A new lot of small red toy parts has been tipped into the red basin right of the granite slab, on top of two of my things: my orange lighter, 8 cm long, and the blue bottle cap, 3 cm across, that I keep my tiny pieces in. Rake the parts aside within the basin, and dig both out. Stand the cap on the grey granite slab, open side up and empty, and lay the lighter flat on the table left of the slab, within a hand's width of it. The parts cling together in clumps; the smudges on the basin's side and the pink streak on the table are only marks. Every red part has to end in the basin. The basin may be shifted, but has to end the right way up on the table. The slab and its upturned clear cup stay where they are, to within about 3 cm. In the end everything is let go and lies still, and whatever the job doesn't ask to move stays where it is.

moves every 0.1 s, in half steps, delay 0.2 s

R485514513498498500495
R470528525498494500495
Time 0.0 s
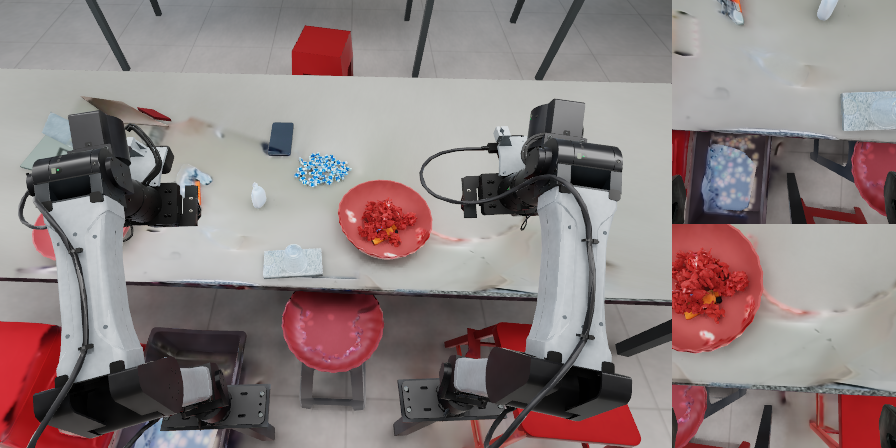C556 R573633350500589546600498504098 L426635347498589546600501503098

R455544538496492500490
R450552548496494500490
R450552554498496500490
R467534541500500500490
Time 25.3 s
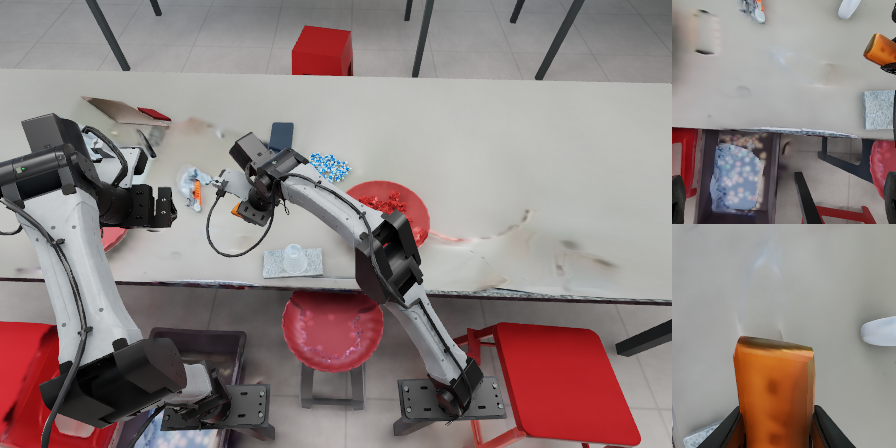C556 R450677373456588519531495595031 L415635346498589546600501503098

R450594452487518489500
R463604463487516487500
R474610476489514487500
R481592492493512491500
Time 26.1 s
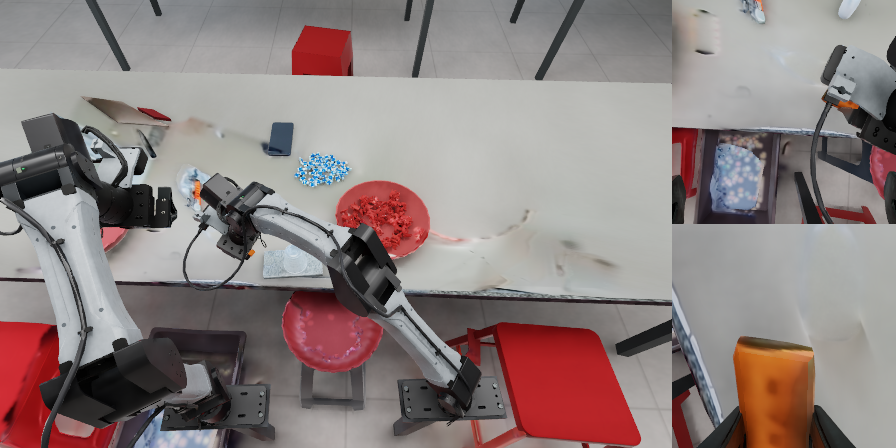C556 R443693362466593514538500592031 L415635346498589546600501503098

R488578505498504496500
R486566505498504498500
R484566503
R486568503
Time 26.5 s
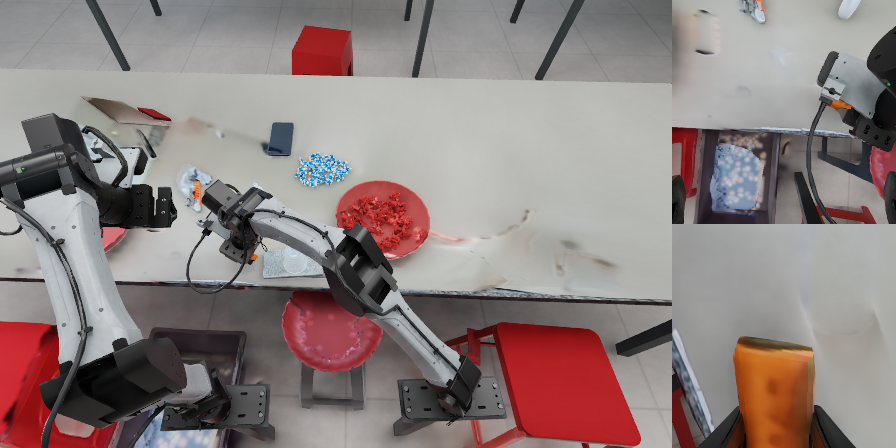C556 R443698362469594513539500592031 L415635346498589546600501503098

R486568503498502496500
R488568503
R486568503
R486564503
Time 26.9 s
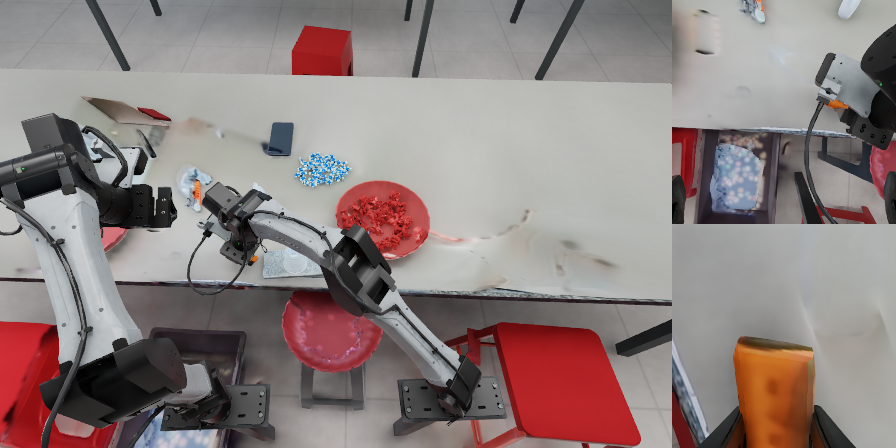C556 R444701362471595512539501592031 L415635346498589546600501503098

R486556503
R486556503
R488556501
R488554501
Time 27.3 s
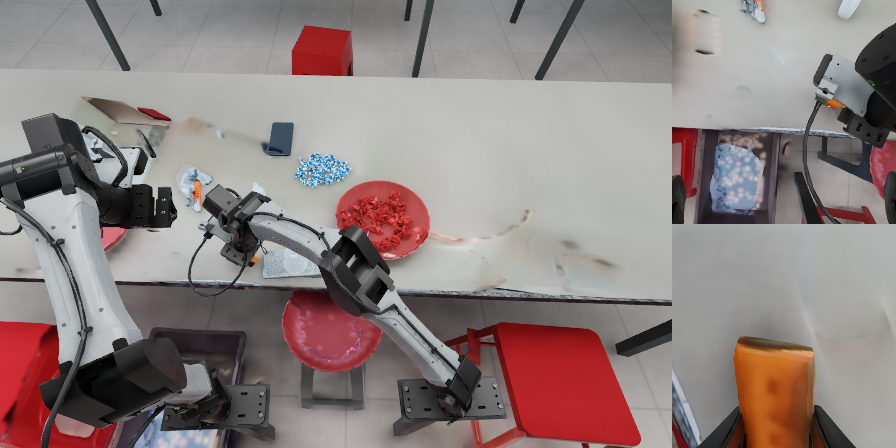C556 R443702362470595512539500592031 L415635346498589546600501503098

R490554501
R490554501
R492550499
R494534499
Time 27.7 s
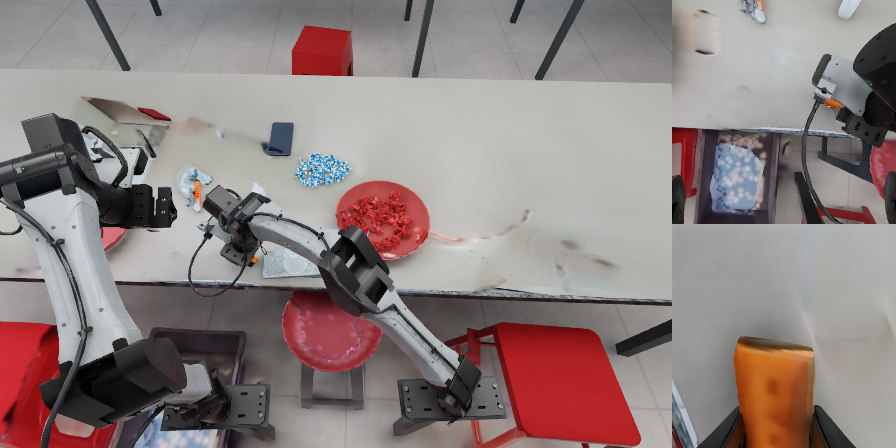C556 R443705363470595512539500592031 L415635346498589546600501503098

R494510499
R496506496
R496506496
R496504498
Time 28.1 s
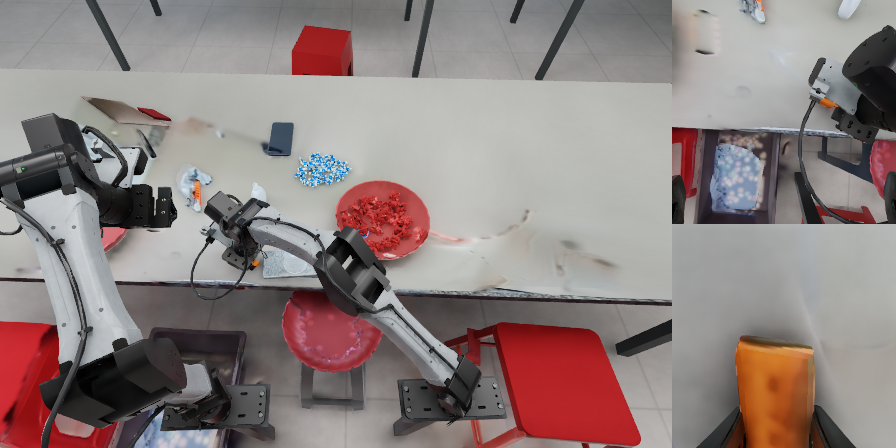C556 R443709363471595512540500592031 L415635346498589546600501503098

R496502496
R496502496
R496502496
R496500498
R498500498
R498498498
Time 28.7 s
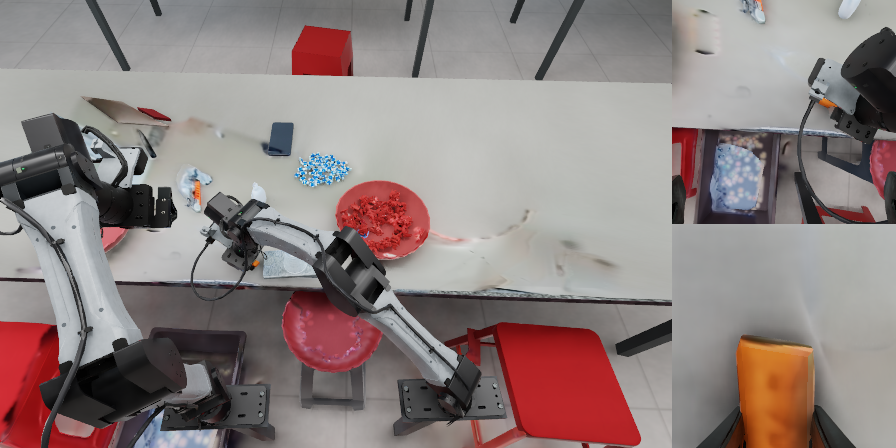C556 R443709363471595512540500591031 L415635346498589546600501503098

R498498496
R498498498
R498496498498500500514
R498494498498500500513
R500492496498500500525
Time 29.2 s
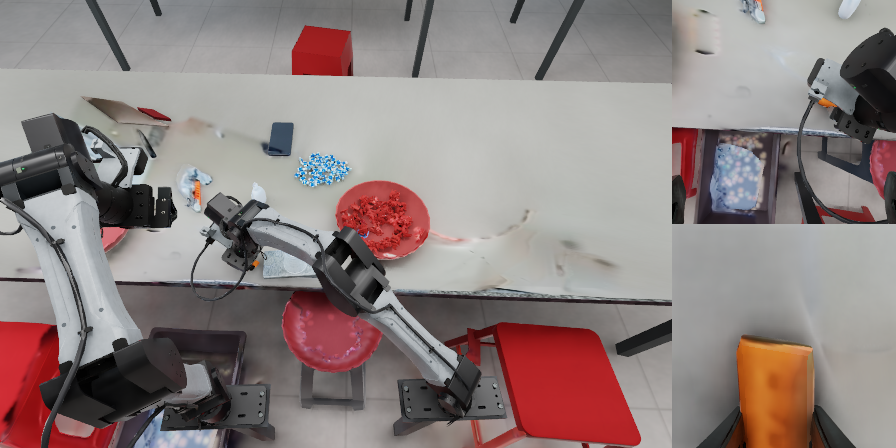C556 R442709363471595513541500591037 L415635346498589546600501503098

R504488498498500498518
R506462499500500502510
R506434501502500506500
R506396505505502512500
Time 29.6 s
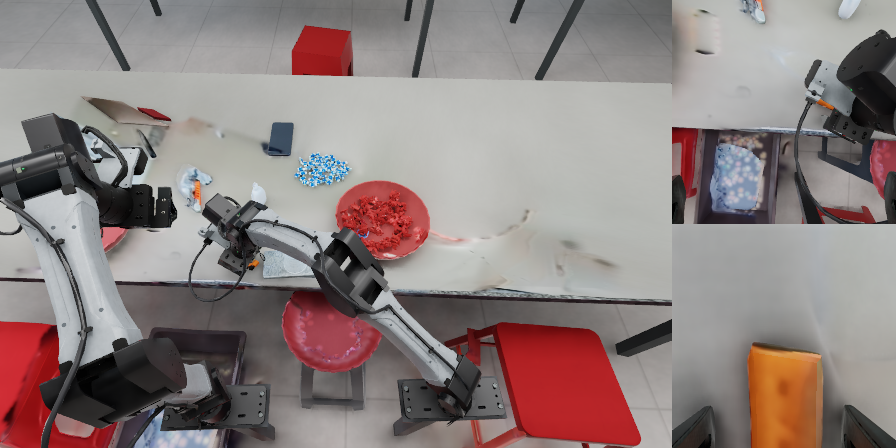C556 R441709362470595512540501592062 L415635346498589546600501503098

R505358508509502517500
R514332519512504521500
R514348521512504519500
R524354528511504517500
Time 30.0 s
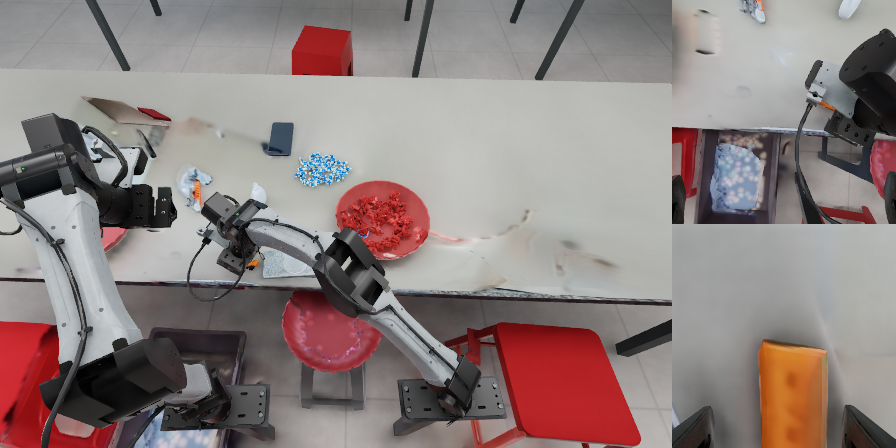C556 R440703362468594512540501592062 L415635346498589546600501503098

R548390542507510509500
R571410560504514506500
R580414572504518504500
R586414569504518502500
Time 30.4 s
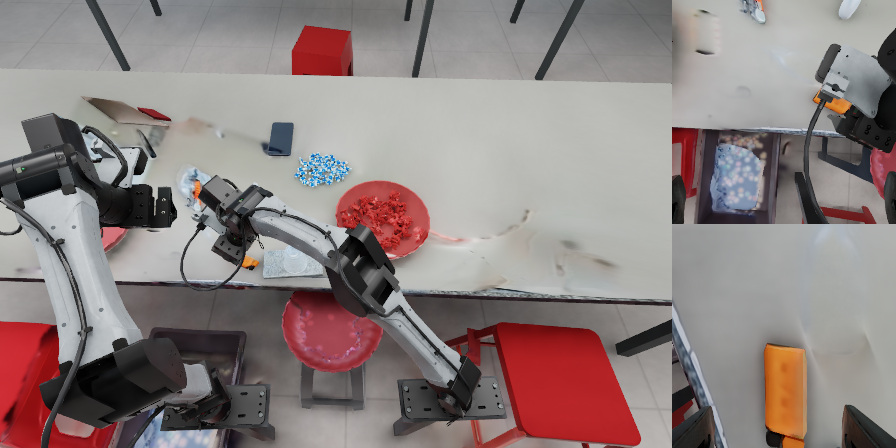C556 R443693365464592515542502591062 L415635346498589546600501503098

R589416561504518500500
R589418553504516500500
R592416546500526498500
R596420542498536498500
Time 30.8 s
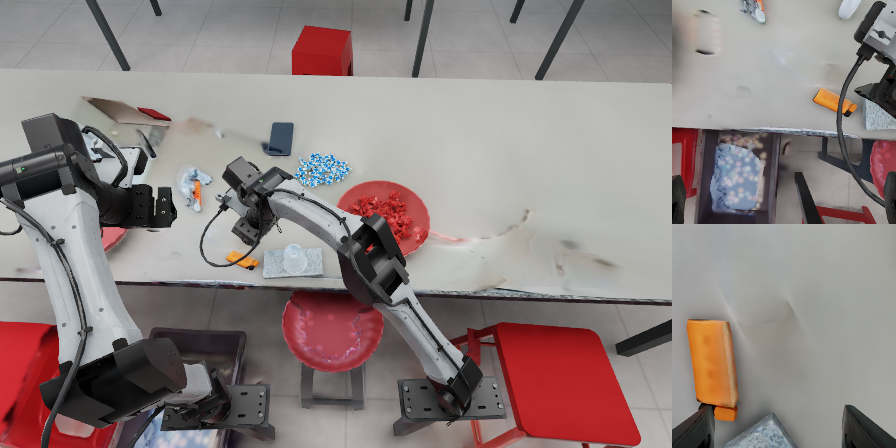C556 R454692374468593516551503586062 L415635346498589546600501503098

R603428531496546496500
R606432525496552496500
R614438520496556496500
R616442520496558496500
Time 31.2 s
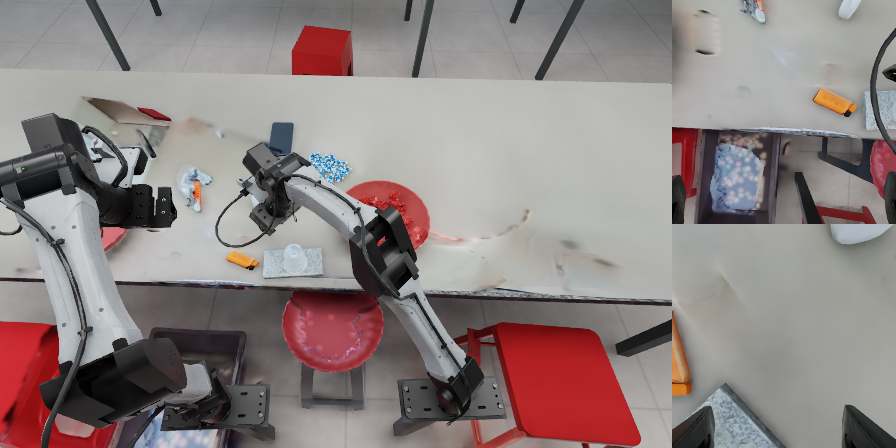C556 R466690379474595516566506575062 L415635346498589546600501503098

R618446522496560496500
R618450522496560494500
R618452518496560494500
R618452516496558494500
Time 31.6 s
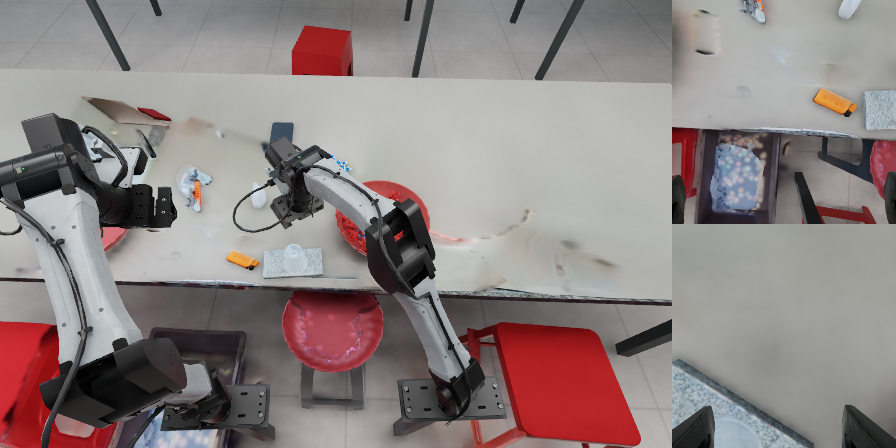C556 R481689382481597516584508554062 L415635346498589546600501503098

R620452514496558494500
R620450514496558494500
R619454510495558492500
R617458506495558492500
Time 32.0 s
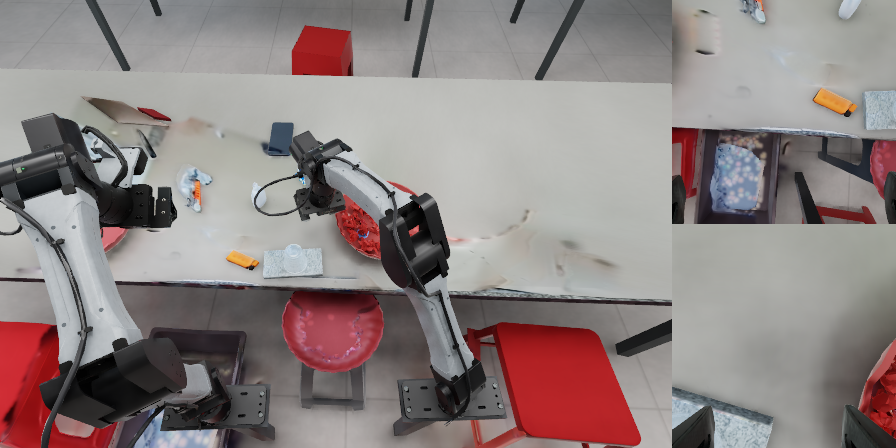C556 R495690384488598514595508529062 L415635346498589546600501503098

R612472497493558491495
R606484491493558491495
R593492486493554491495
R579494483497548492495
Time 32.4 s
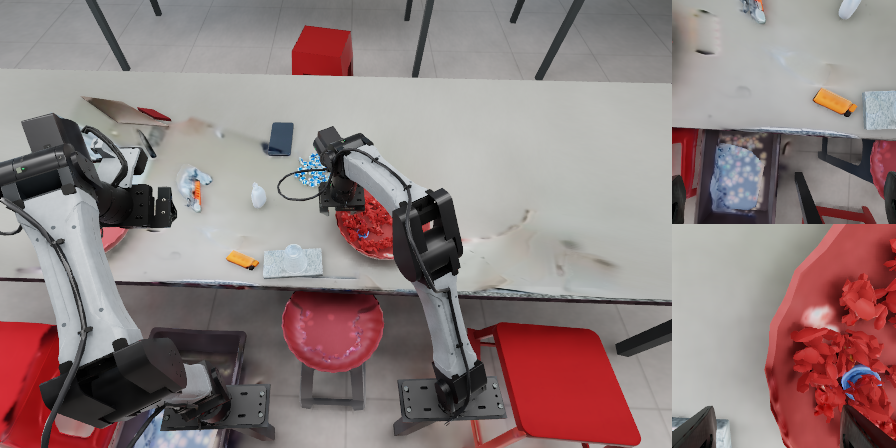C556 R508692386494599511600506501058 L415635346498589546600501503098

R563488489501540494495
R552476494506530496495
R540470503508522495495
R537468507510516495495
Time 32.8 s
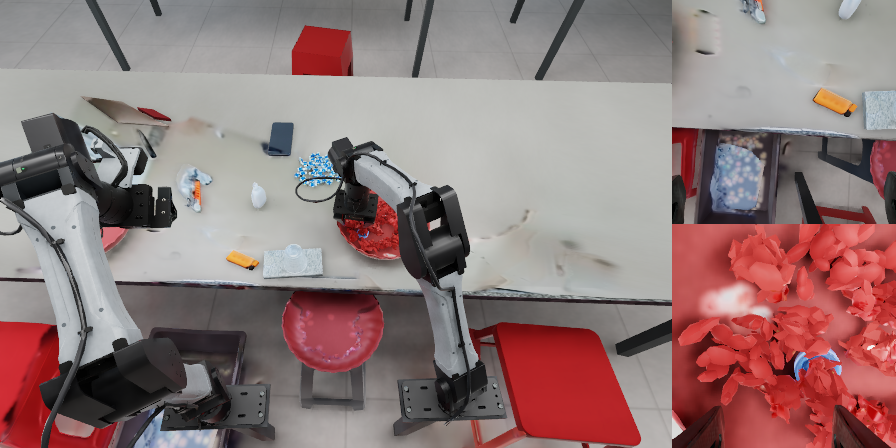C556 R516699382499600504598501482051 L415635346498589546600501503098

R535468505510514495495
R534472503508512495495
R534476501508510495495
R534482501506508496495
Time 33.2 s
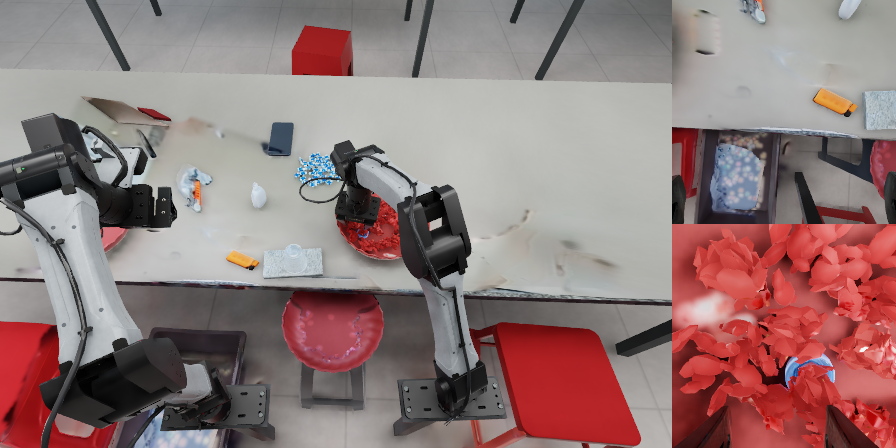C556 R517700382500600505597502477043 L415635346498589546600501503098

R534488499506508496500
R532488499504508496500
R532488499504508496500
R532488499501506494500
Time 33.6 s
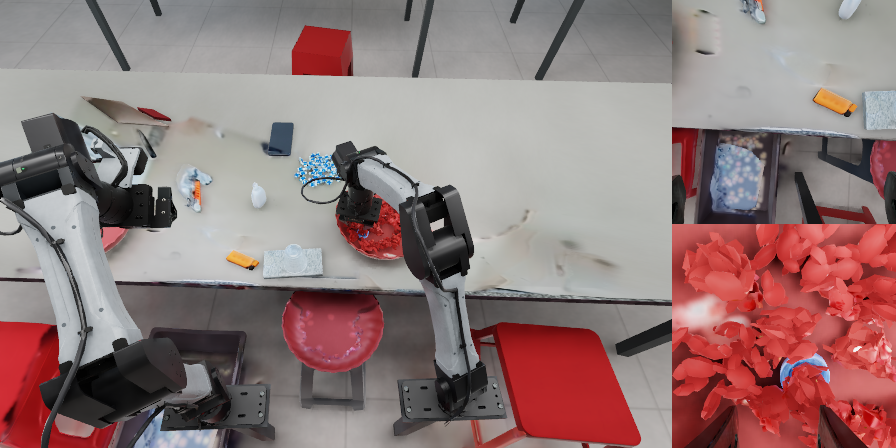C556 R517700382499600507597503475039 L415635346498589546600501503098

R532486499501506494500
R532488499501504494500
R532486499501504494500
R530488497501504494500
R522488498499502494500
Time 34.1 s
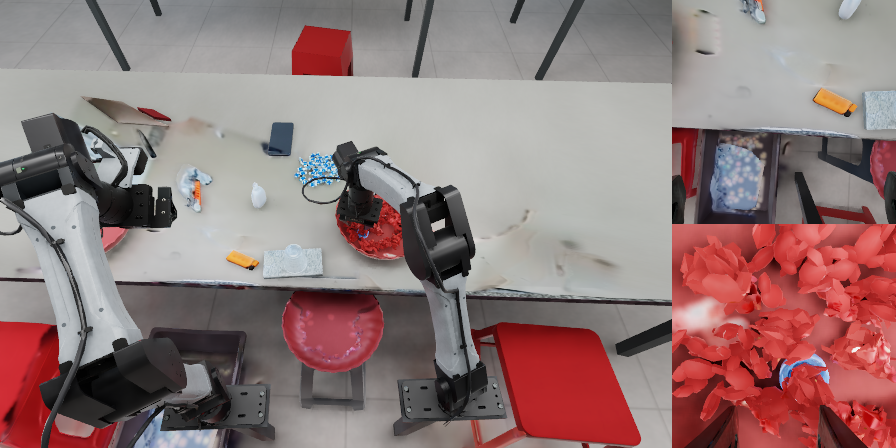C556 R518700383499600508596503473039 L415635346498589546600501503098

R508482499
R496478500
R494480502
R492480505
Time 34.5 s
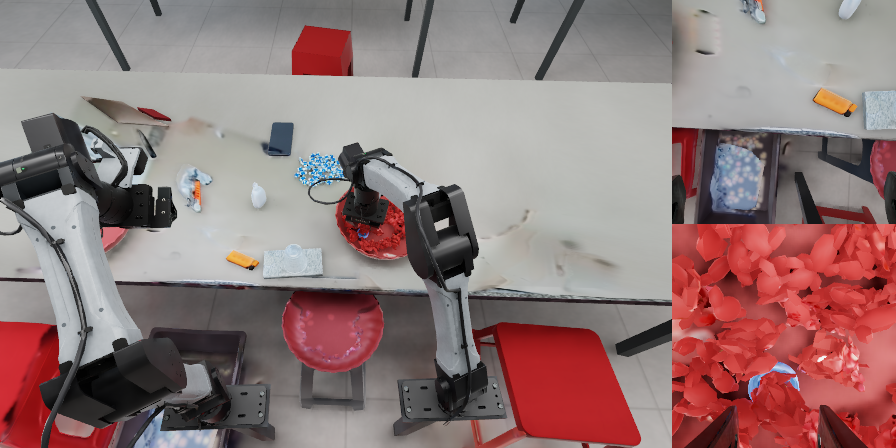C556 R522701382503600506596499471039 L415635346498589546600501503098

R495480506
R495486506
R496494502
hold
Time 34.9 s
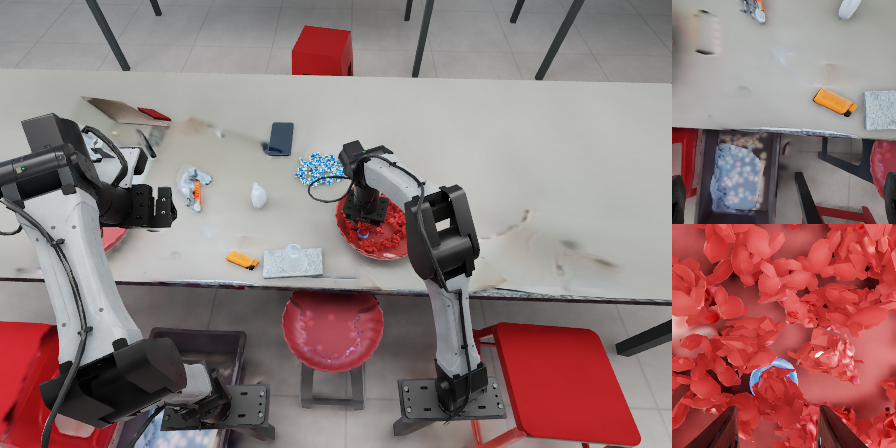C556 R522699383502600508596500471039 L415635346498589546600501503098

R500504498
R500504498
R500504498
R500504498
R500504498
R500504498
R500504498
R500504498
R500504498
R500504498
R500510496500494500500
R499514492500488500500
R499526492500490500500
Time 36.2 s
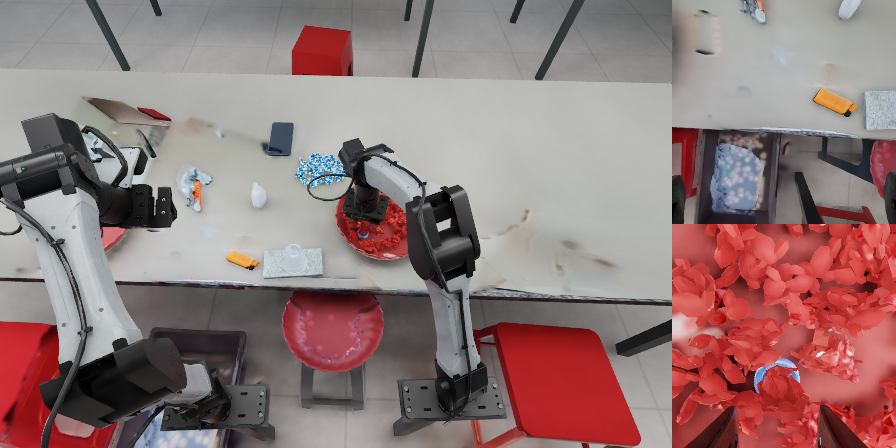C556 R522698383502600508596500472039 L415635346498589546600501503098

R498526498502494502500
R494518504504496504500
R495516506
R495516506
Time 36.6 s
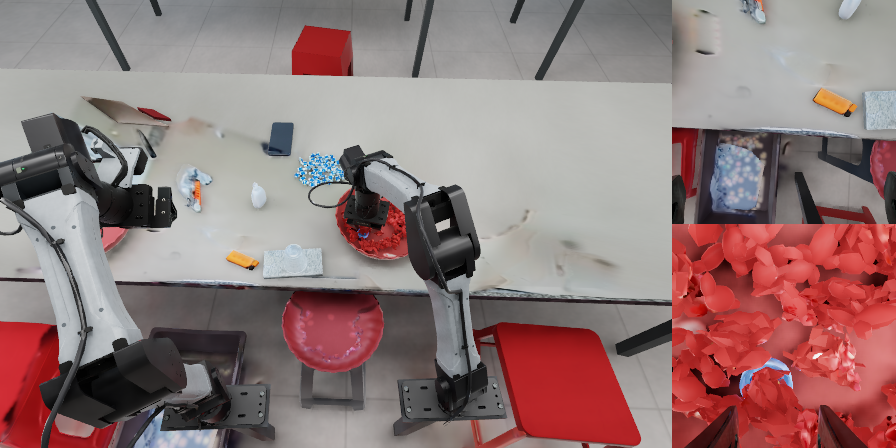C556 R522703381503600506597499476039 L415635346498589546600501503098

R494518504
R494514504
R496514502
R496516500
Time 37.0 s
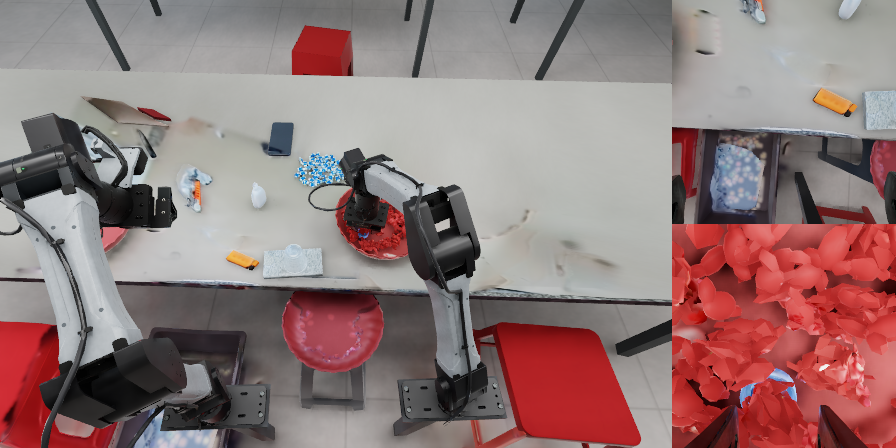C556 R522705382502600508597500477039 L415635346498589546600501503098

R498512498500500500495
R496506500500500500495
R496504500500500502490
R496504500500500502490
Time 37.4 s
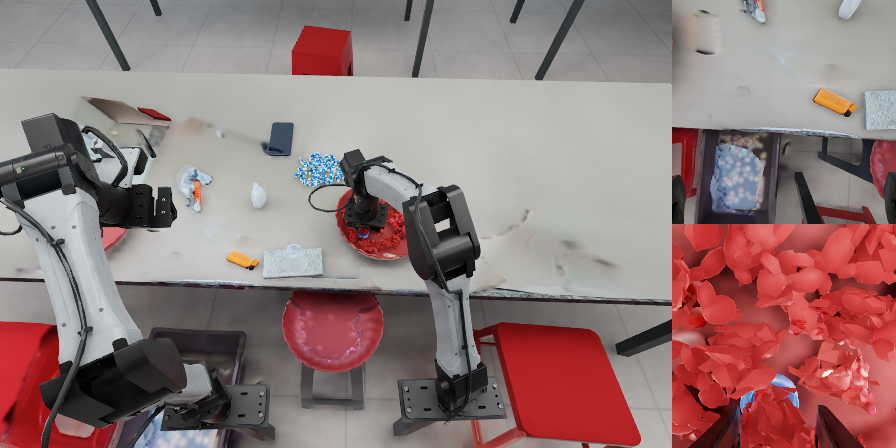C556 R522705382502600508597500477034 L415635346498589546600501503098

R496504500500500502490
R496504500500500500490
R496504500498500500495
R498504500500500500495
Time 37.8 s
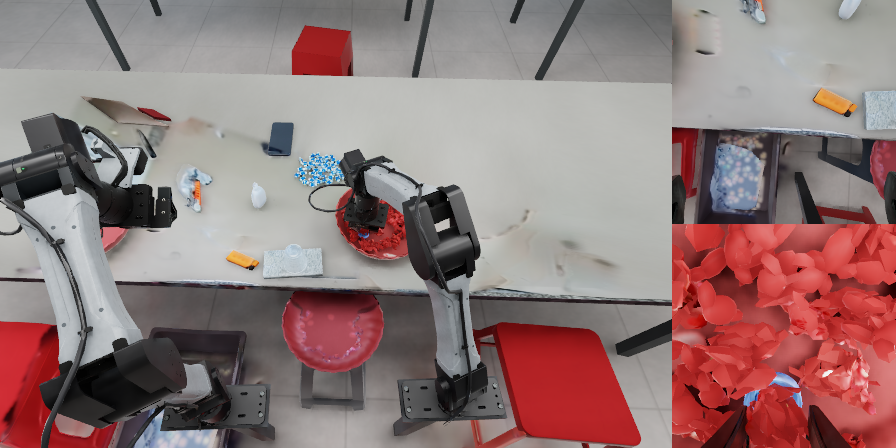C556 R522705382502600508597500477029 L415635346498589546600501503098

R498504500500500502495
R498504500500500500505
R498504500
R498504498
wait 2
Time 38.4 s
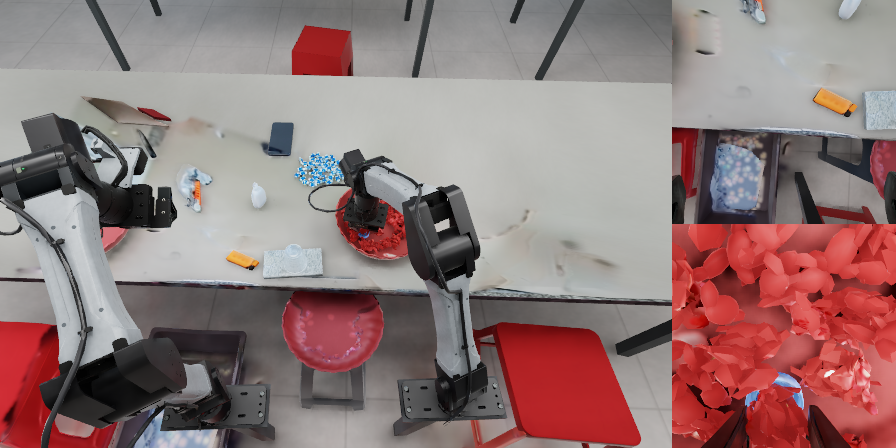C556 R522705382501600509597501477029 L415635346498589546600501503098

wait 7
R510504495
R519504492
R527504490
R527504486
R533504483
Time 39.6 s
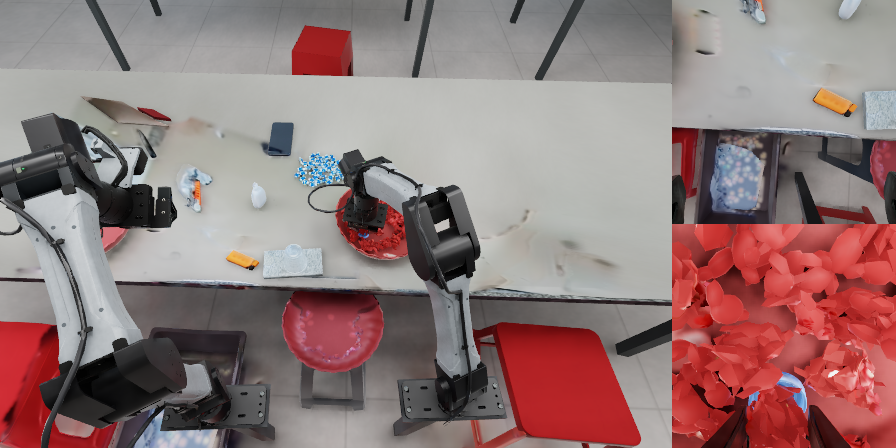C556 R522705382501600510597501477029 L415635346498589546600501503098

R537504483
R543504480494500497500
R546506478494500495500
R544506478493502493500
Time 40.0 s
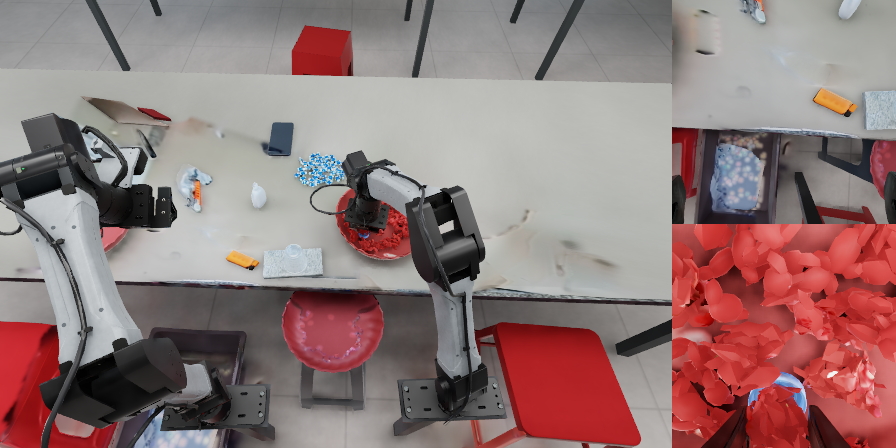C556 R522705382498599511597505478029 L415635346498589546600501503098

R540506479491502491500
R535506481491500491500
R533506481491500491500
R533506481491500491500
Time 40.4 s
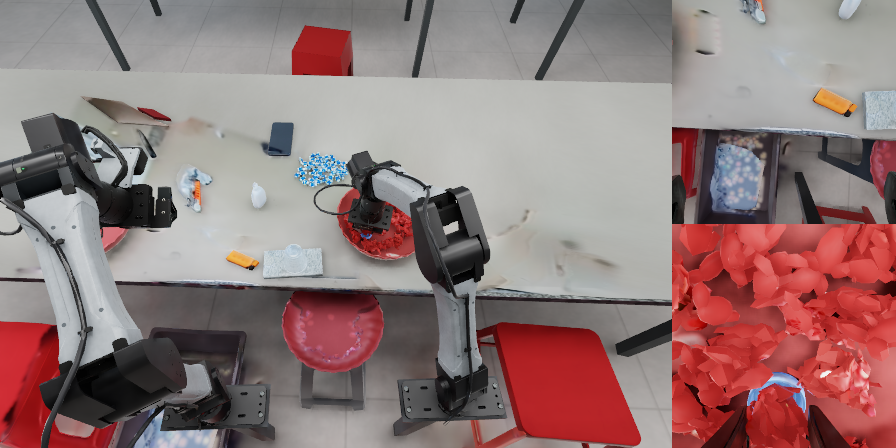C556 R524705381497599512597506478029 L415635346498589546600501503098

R531506481493502491500
R529506482493502491500
R529504482493502491500
R525504484493502493500
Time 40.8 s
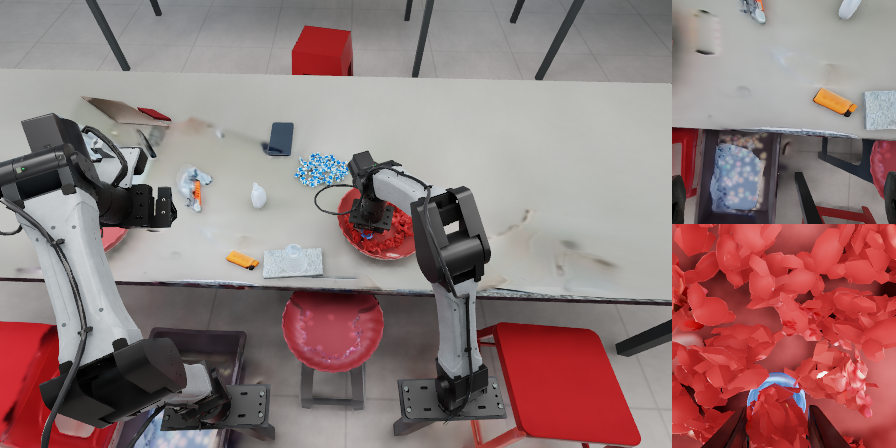C556 R524705381497599511597505478029 L415635346498589546600501503098

R523504484493502493500
R521504484493500493500
R519504484493500493500
R515504487493500493500
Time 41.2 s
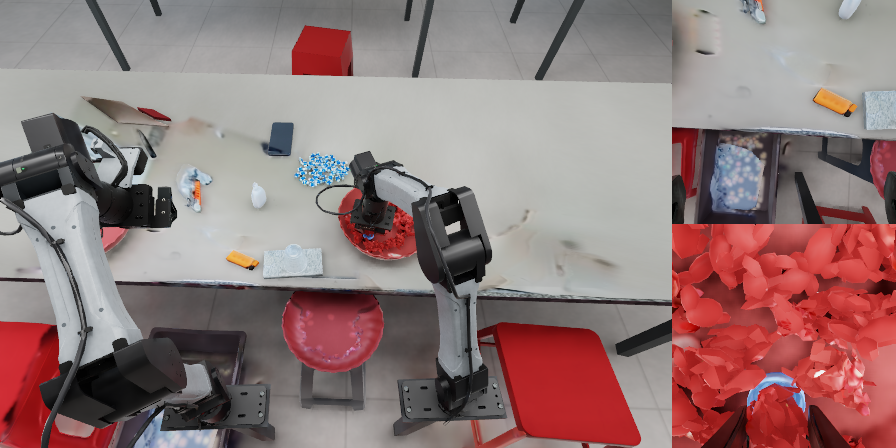C556 R526705381498599511597504477029 L415635346498589546600501503098

R511504489496500494500
R509504489496500496500
R507504491
R507504491
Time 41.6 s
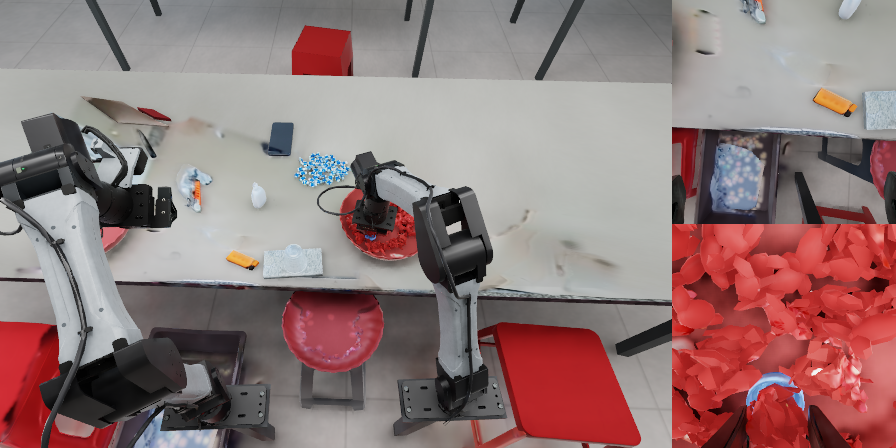C556 R527705380499599510597503478029 L415635346498589546600501503098

R505504492
R505504492
R500480496
R494454501
R501436506
R496420524
R519438533508500505500
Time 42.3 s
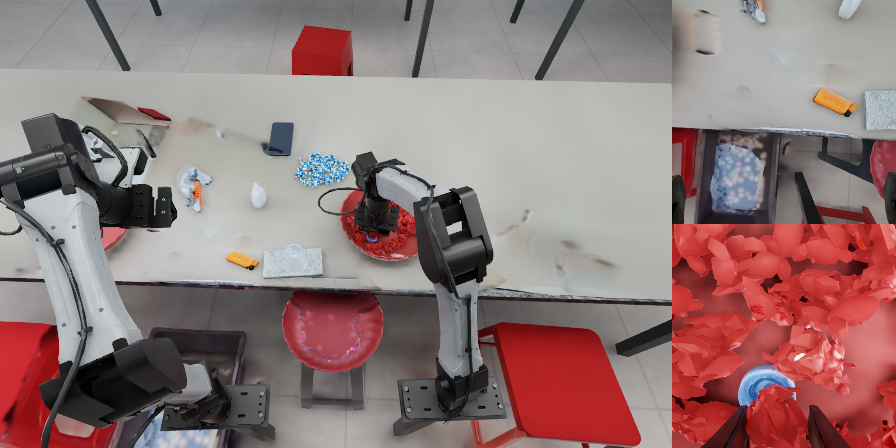C556 R529702378504600505597497477029 L415635346498589546600501503098

R543458533509500507500
R540472527509498507500
R539480529513496509500
R533488529515494511500
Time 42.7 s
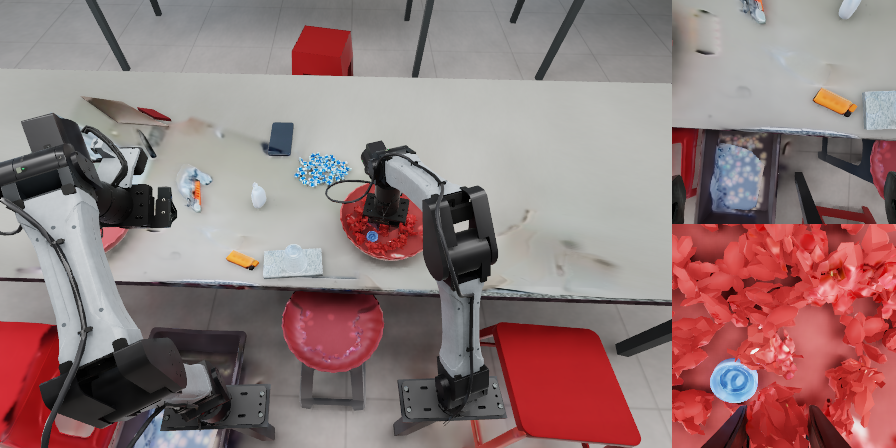C556 R538698379505600502596495474029 L415635346498589546600501503098

R513506533517492511500
R493520541521492512500
R478508544523494512518
R470494547523494512518
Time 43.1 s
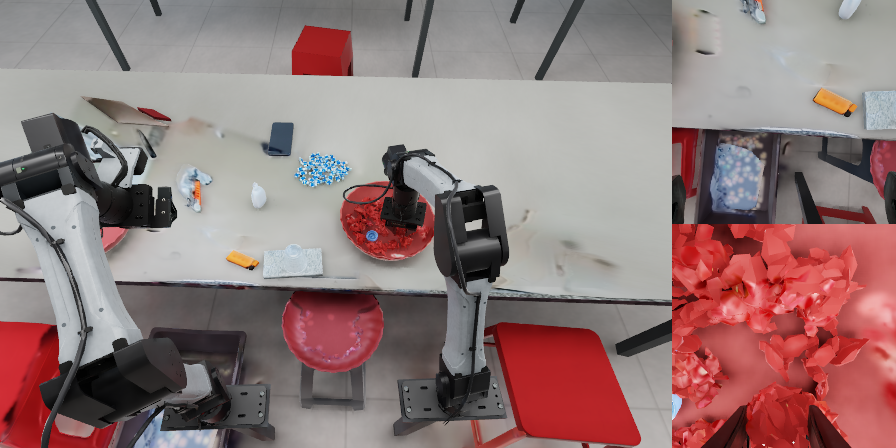C556 R546703377506600498597493475029 L415635346498589546600501503098

R468482545521496512511
R469480543519496510500
R469454539519496510500
R469430539519496510500
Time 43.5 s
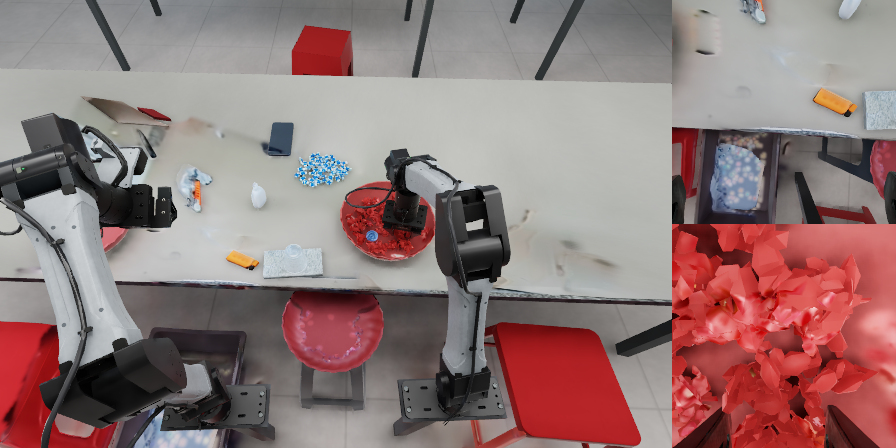C556 R546704378506600500597494475046 L415635346498589546600501503098

R461414535517496511500
R450406528515498511500
R425426516513498511500
R408450506511498509500
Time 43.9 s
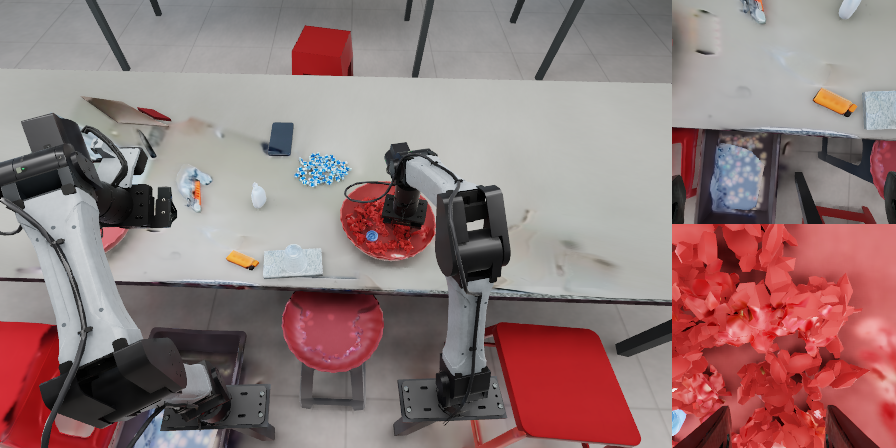C556 R545698381505600503597496476046 L415635346498589546600501503098

R422468505509500509500
R430482508511502509495
R441490515511506509495
R443498517511506509500
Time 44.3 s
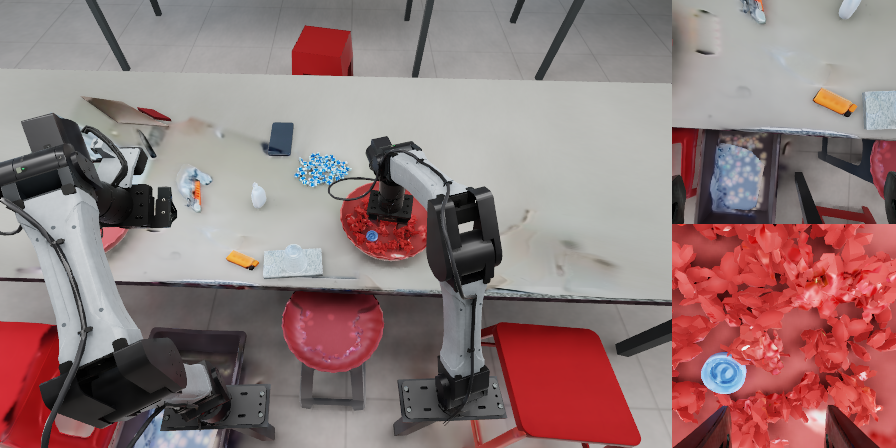C556 R534695379505600503598496480044 L415635346498589546600501503098

R450500520511506509500
R456508522511504509500
R466514523511504509500
R474520522509504507500
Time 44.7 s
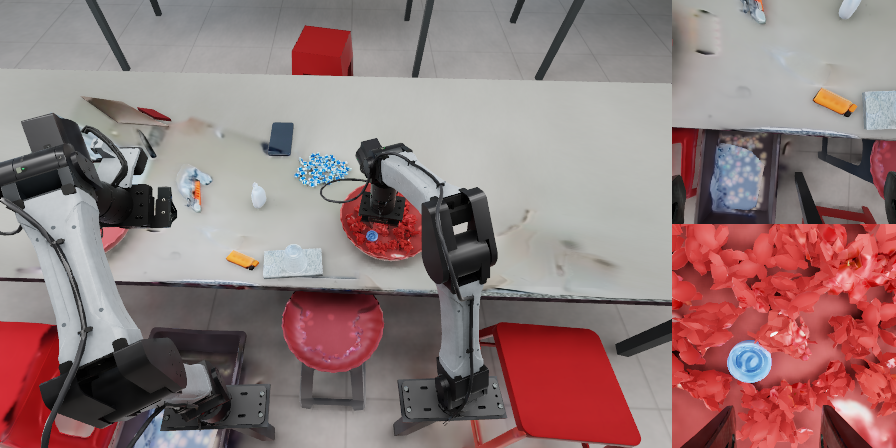C556 R530695378505600504598496479041 L415635346498589546600501503098

R475526518507502507500
R473526518507502507500
R473528516507502507500
R473526516507502507500
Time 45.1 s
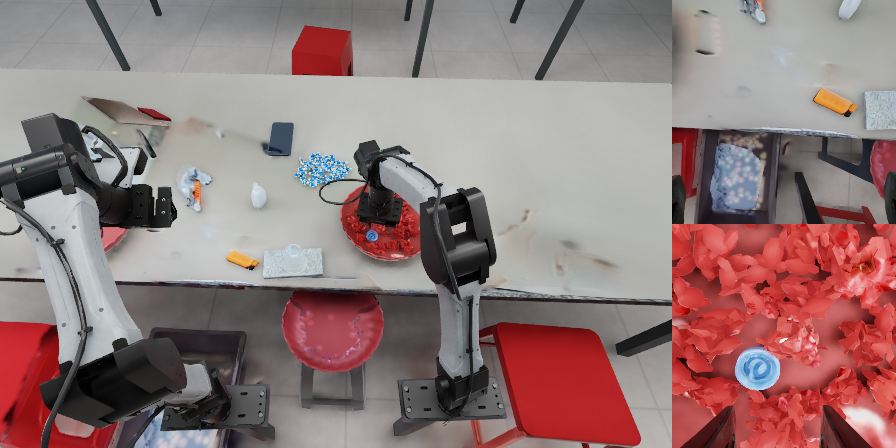C556 R530697379504600506597497478041 L415635346498589546600501503098

R473520516507502507500
R473512518507502507500
R473508518507502507500
R475508516504500506500
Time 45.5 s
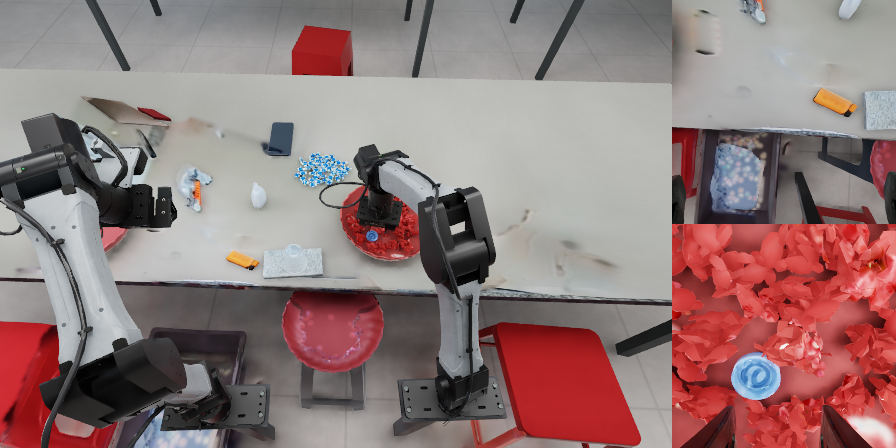C556 R530700379504600506597498477041 L415635346498589546600501503098

R475508516504500506500
R477506514504500506500
R483498513504502506500
R489492513504502506500
